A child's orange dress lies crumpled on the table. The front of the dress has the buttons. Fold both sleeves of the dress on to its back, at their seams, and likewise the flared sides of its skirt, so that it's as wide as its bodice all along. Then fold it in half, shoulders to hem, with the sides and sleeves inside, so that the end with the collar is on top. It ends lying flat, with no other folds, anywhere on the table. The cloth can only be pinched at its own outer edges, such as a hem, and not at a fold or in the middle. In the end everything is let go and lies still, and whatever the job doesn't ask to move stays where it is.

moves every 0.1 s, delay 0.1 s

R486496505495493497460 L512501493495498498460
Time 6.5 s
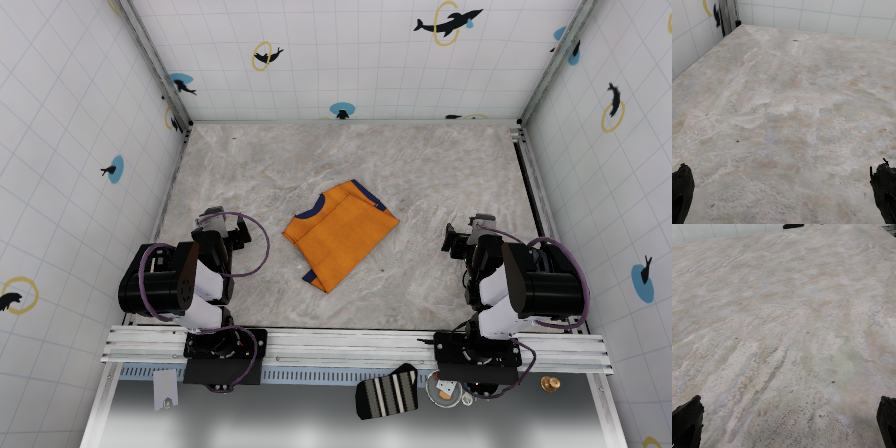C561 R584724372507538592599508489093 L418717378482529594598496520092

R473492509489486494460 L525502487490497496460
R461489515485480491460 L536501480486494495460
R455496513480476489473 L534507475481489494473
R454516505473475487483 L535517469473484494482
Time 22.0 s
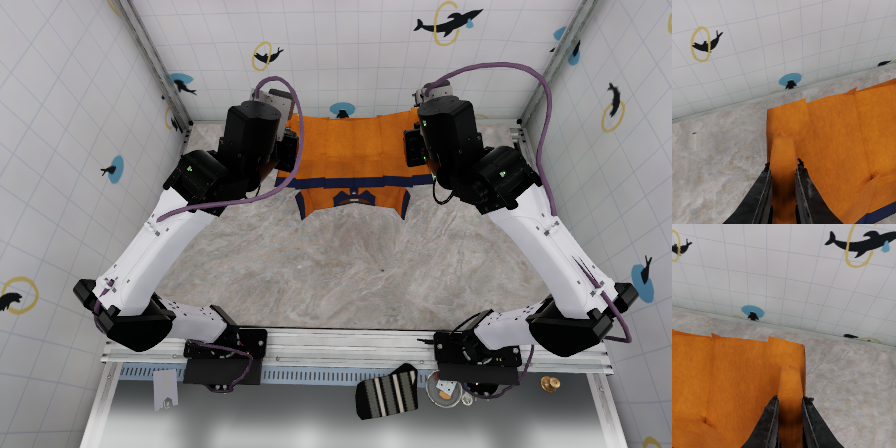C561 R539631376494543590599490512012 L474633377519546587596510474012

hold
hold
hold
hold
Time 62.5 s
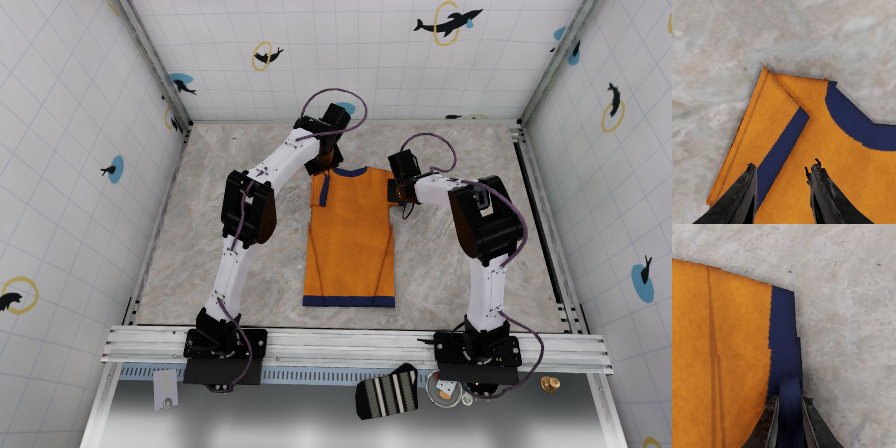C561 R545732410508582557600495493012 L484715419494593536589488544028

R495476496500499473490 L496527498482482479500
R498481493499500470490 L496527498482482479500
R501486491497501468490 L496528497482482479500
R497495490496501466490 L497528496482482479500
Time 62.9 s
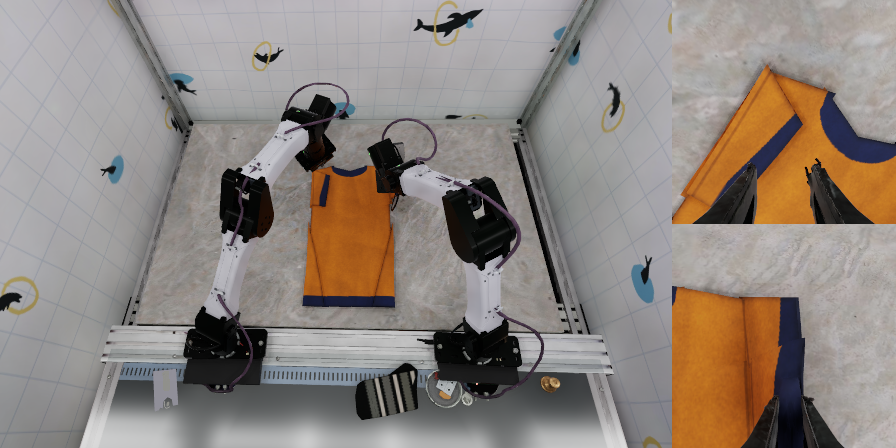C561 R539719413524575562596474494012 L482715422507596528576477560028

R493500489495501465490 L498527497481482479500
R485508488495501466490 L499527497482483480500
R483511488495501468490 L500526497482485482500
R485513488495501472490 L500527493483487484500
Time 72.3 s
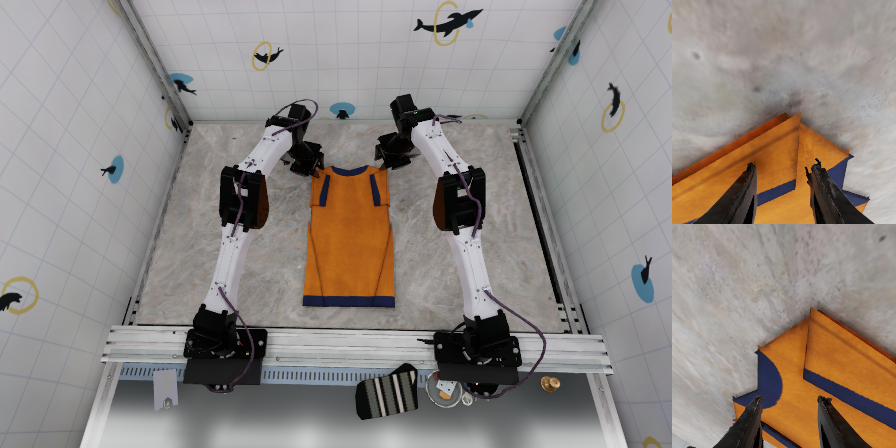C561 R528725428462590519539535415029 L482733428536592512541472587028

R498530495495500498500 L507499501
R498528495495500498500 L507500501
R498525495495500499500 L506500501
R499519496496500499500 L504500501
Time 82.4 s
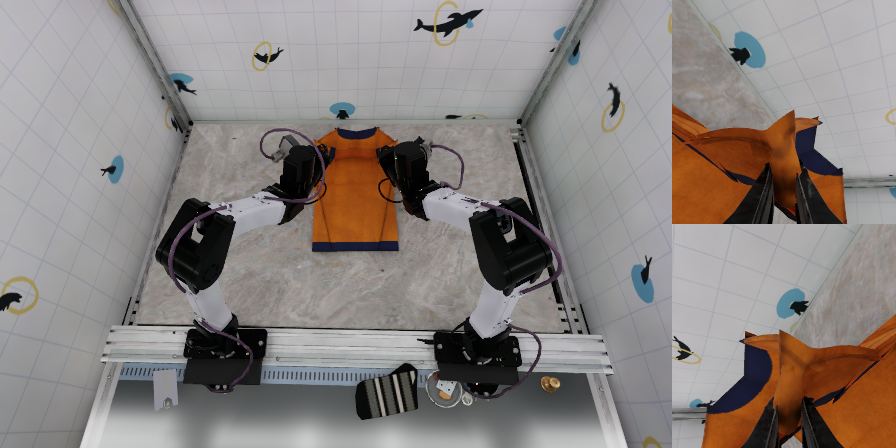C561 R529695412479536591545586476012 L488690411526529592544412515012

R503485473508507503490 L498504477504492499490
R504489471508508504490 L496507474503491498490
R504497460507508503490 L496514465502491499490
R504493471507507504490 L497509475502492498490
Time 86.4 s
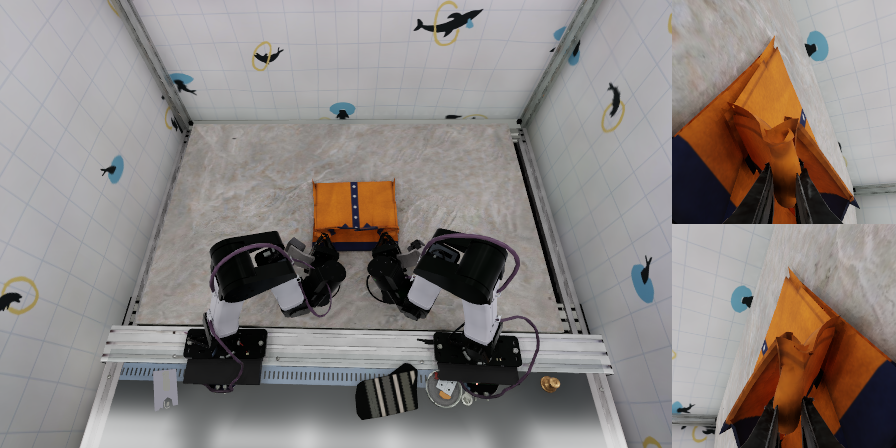C561 R529724367500527596535590474011 L487724367504523597537409520011

hold
hold
hold
hold
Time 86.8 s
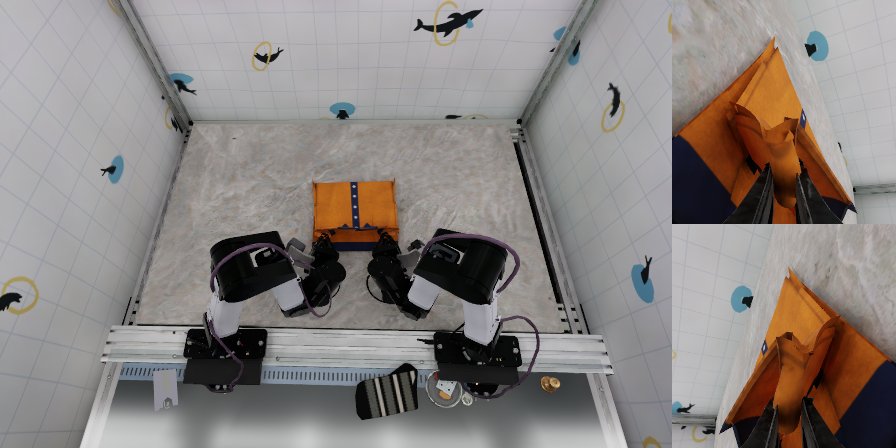C561 R529725367500527596535590474011 L487724367504523597537409520011

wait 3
R502498491500500500525 L498498491499500500524
R505496482500500500525 L495496481499500500524
R510491476500500500519 L491492474500500500519
R514485477 L487487474
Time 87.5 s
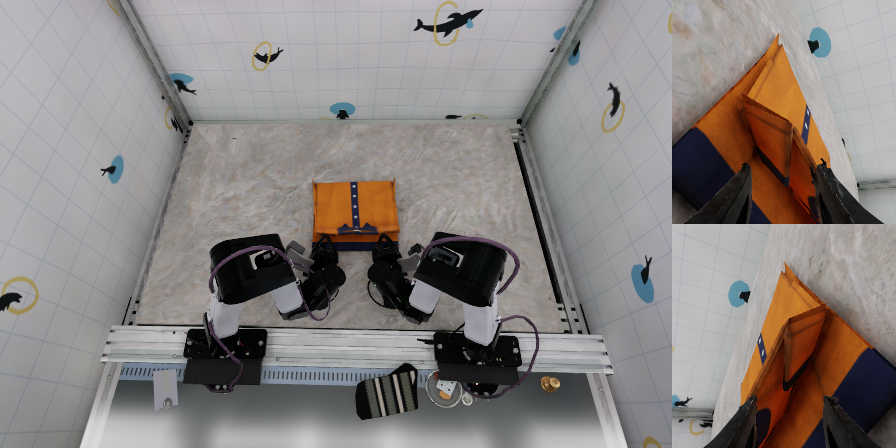C561 R529725362497529596536590474035 L486724362506524597540410520034

R525480482501503501500 L476481480501497498500
R533481487500503499500 L468479486500496499500
R536483490499503497500 L465479490500496500500
R525490495499503497500 L476486493499497500500
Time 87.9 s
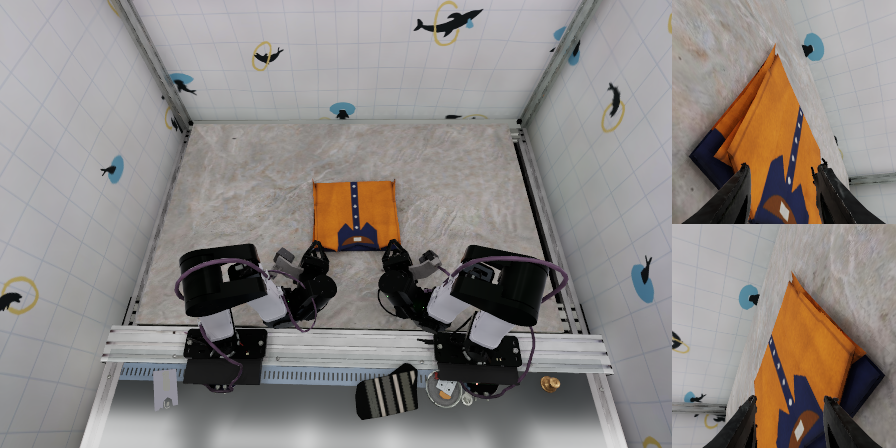C561 R536717356496526596532592476035 L479717357507522597536409519034

R522494497498502495500 L478492495499498502500
R522498498498502494500 L479495497499498503500
R523496498498502495500 L478494497499498502500
R518496499498501495500 L483492498
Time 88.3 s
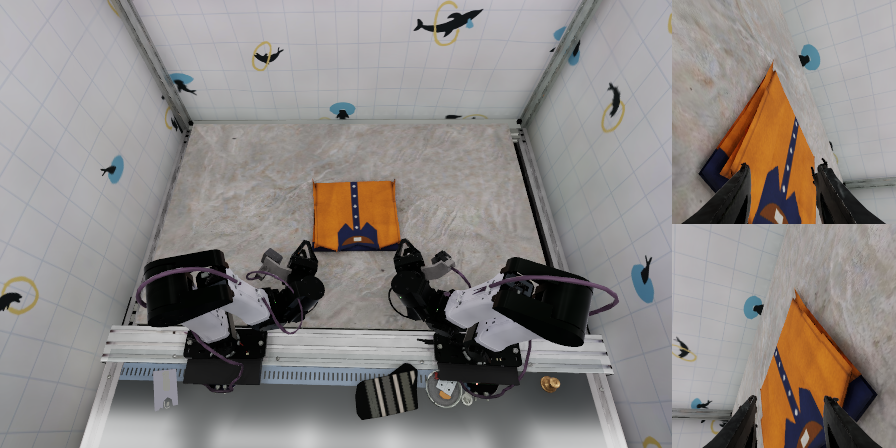C561 R542714355498526597531592476035 L474715355506522597536408519034

R514498499498500495500 L485493499499499502500
R512500499497499494500 L486496499498499504500
R511501498497498494500 L487498499498499504500
R509501499497498495500 L488499499498499504500
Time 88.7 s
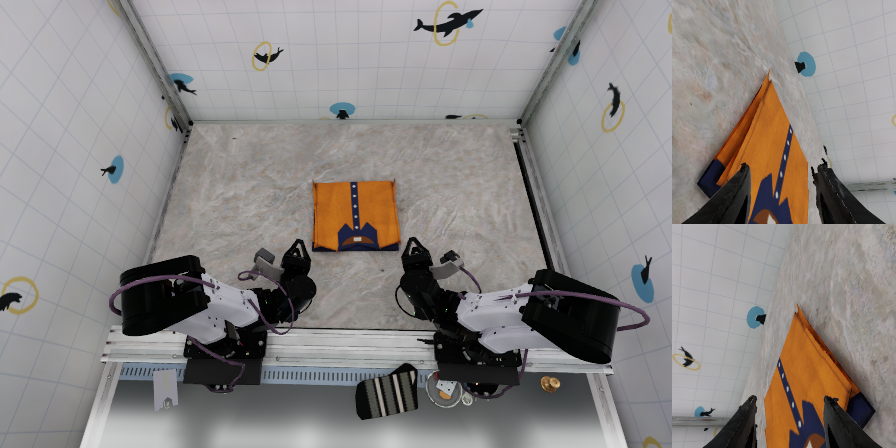C561 R546712354500525597530592476035 L471711355506521598534408518034

R509502498497497495500 L487499499498500504500
R507503499497497495500 L489500500498500504500
R504503499497497495500 L492500500498500504500
R501504499497497496500 L496502500498501504500
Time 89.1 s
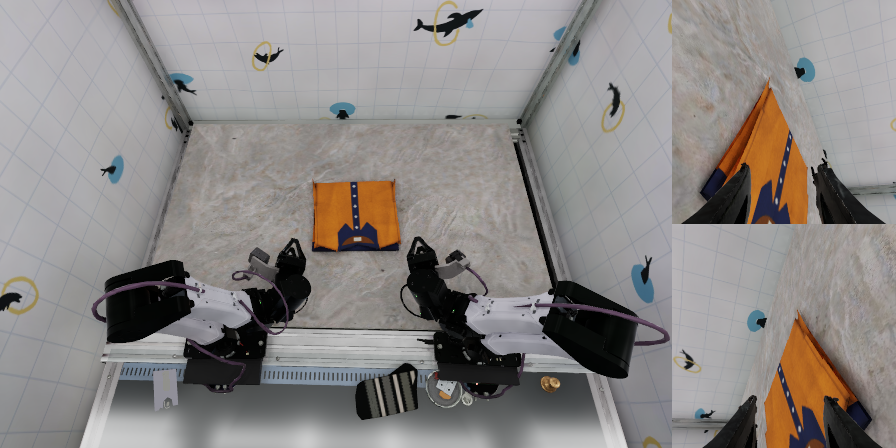C561 R549711354500525597531592476035 L468710355505521598535408518034

R500504500497498496500 L497503500498501503500
R499503500498498497500 L498502500498501502500
R499502500498498498500 L498502500
hold
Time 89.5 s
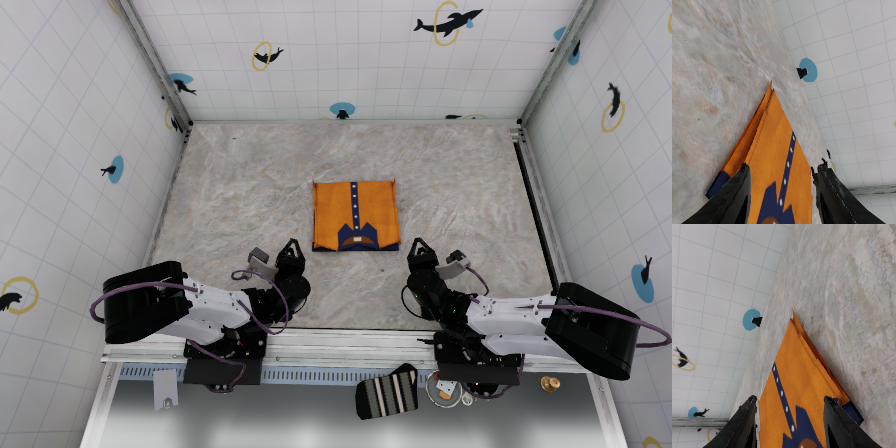C561 R549712354500527596534591475035 L467711355505522597536409519034

hold
hold
hold
R499498501
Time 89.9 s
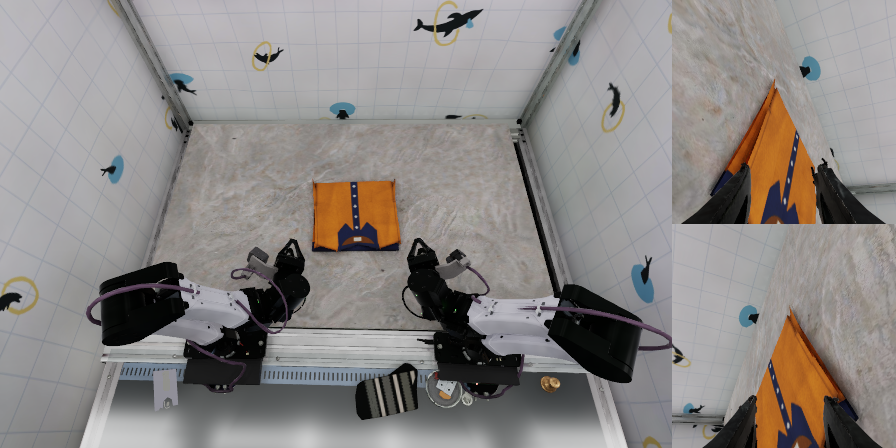C561 R549712354499528596535590474035 L467711354505523597538410520034

R499498501
R499497501
R499497501
R499498501
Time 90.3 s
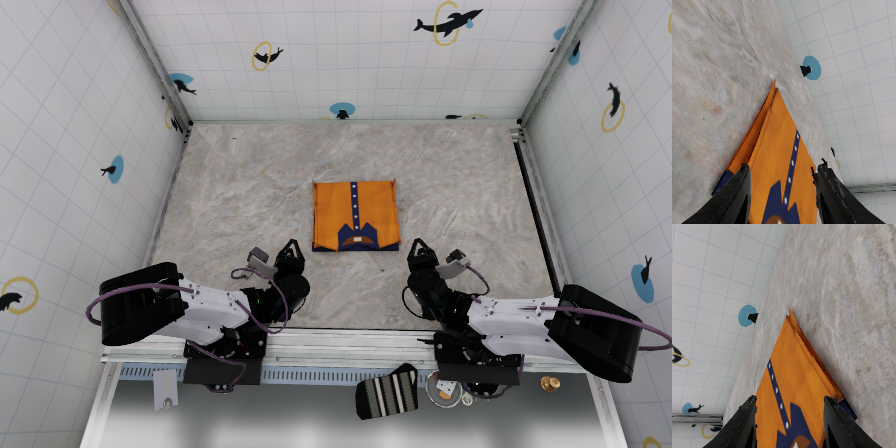C561 R549713354499528596535590474035 L467711354505523597538410520034

R499498501
R499498501
R499498501
R499498501
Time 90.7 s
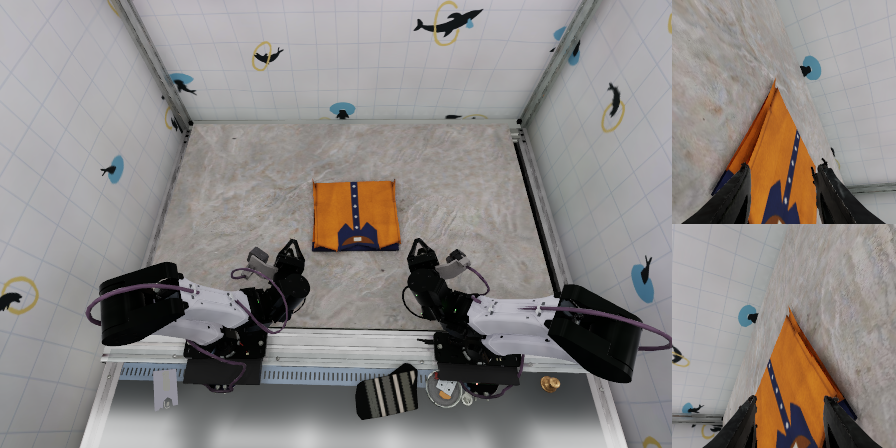C561 R549713354499528596535590474035 L467711354505523597538410520034

R499498501
R499498501
R499498501
hold
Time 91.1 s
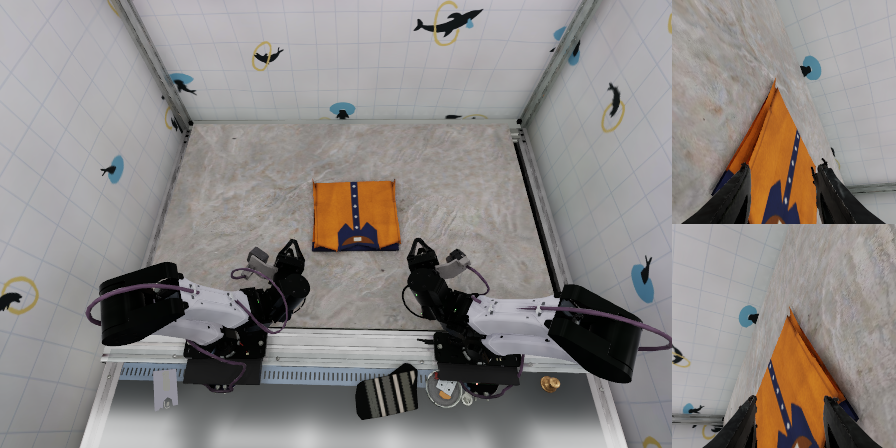C561 R549712354499528596535590474035 L467711354505523597538410520034

done
